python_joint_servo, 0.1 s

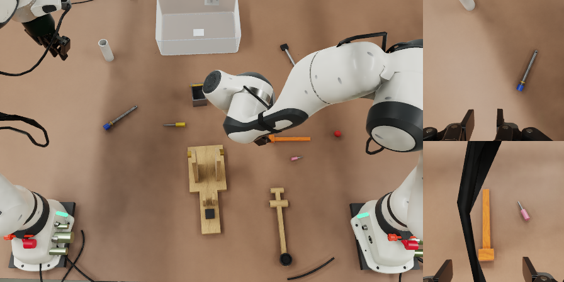R joints 62 22 -4 -120 -16 113 160, 296 -192 89, 1 -56 -83, -100 0 -1, 81. L joints -41 -25 25 -136 12 114 5, 426 446 332, 0 -1 -100, -42 -91 1, 30. Camera -239 -15 1154, 42 1 -91, 0 -100 -1
right.servo_j([1.085, 0.392, -0.076, -2.094, -0.283, 1.979, 2.785])
right.gripper.move(0.081)
left.servo_j([-0.708, -0.442, 0.445, -2.368, 0.216, 1.992, 0.094])
left.gripper.move(0.030)

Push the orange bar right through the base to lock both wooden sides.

right.servo_j([1.084, 0.431, -0.083, -2.068, -0.293, 1.973, 2.764])
right.gripper.move(0.082)
